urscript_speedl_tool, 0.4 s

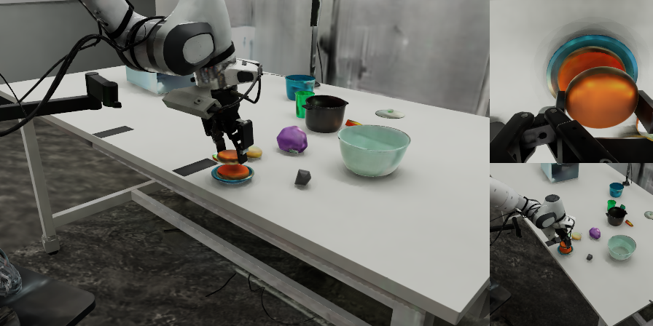R -28 377 913, 15 98 12, -69 1 73, 65. Camera 430, 0 40 92, 100 0 0

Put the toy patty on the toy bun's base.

speedl(in_tool([0.009, -0.012, 0.013, 0.01, 0.00, 0.00]), a=5)
rq_move(182)
